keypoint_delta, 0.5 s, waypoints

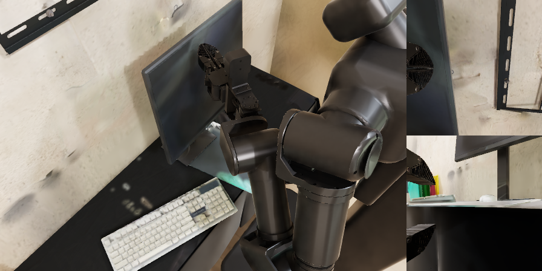R 256 1056 569, -100 4 -3, 4 100 -3, 59. L -9 555 666, -39 0 92, 92 0 39, 0. Camera 1062, -2 82 58, 100 2 0

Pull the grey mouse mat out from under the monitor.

R450504500501533499498467500 L490500516502502501502502501
